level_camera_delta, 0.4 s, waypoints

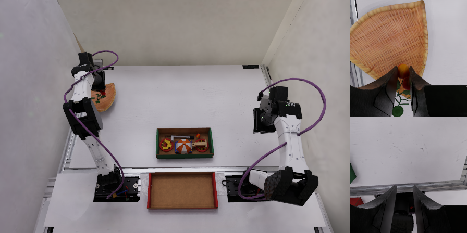R 360 780 387, 3 94 34, 100 0 -7, 29. L -414 830 670, -9 86 50, 99 5 9, 20. Camera 937, -1 86 51, 100 1 0

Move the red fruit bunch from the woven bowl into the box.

R500500500500500500501 L547460476503485497493
